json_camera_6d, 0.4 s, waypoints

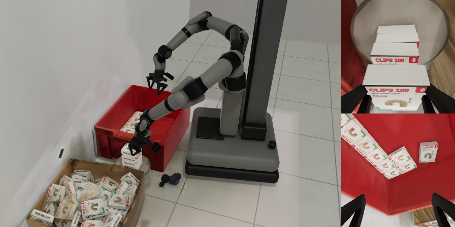R -94 -136 2031, -26 89 38, 60 46 -65, 83. L -176 186 1741, -31 70 65, -38 53 -76, 56. Camera 1354, 0 -83 -56
{"right": {"position": [-0.094, -0.136, 2.031], "rotation": [0.754, -0.064, 0.654, 0.605, 0.455, -0.653], "gripper": 0.083}, "left": {"position": [-0.176, 0.186, 1.741], "rotation": [0.869, 0.484, -0.104, -0.385, 0.529, -0.756], "gripper": 0.056}}

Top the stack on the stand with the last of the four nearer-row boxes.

{"right": {"position": [-0.095, -0.136, 2.031], "rotation": [0.752, -0.073, 0.655, 0.609, 0.458, -0.648], "gripper": 0.084}, "left": {"position": [-0.176, 0.196, 1.749], "rotation": [0.865, 0.490, -0.109, -0.393, 0.527, -0.753], "gripper": 0.044}}
